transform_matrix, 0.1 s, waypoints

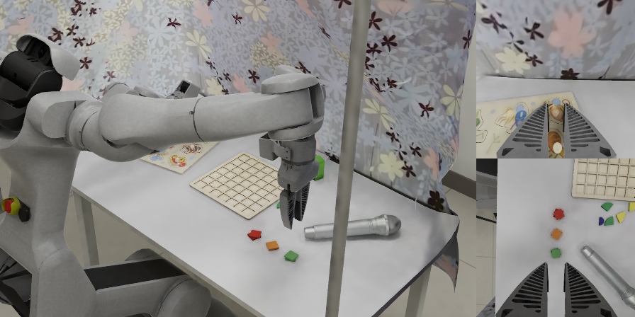R 407 -297 122, 0 0 -100, 100 7 0, 31. L 691 246 24, 82 1 -57, 2 -100 1, 28. Camera -683 -1147 1235, 60 57 -57, 69 -73 0
right matrix: -0.065 0.998 0.001 0.407 0.998 0.065 0.002 -0.297 0.002 0.001 -1.000 0.122; gripper: 0.031
left matrix: 0.571 0.018 0.821 0.691 0.015 -1.000 0.012 0.246 0.821 0.005 -0.571 0.024; gripper: 0.028

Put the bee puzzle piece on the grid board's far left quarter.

right matrix: -0.074 0.997 0.001 0.407 0.997 0.074 0.005 -0.297 0.005 0.001 -1.000 0.123
left matrix: 0.562 0.020 0.827 0.691 0.021 -1.000 0.011 0.246 0.827 0.011 -0.562 0.026; gripper: 0.001
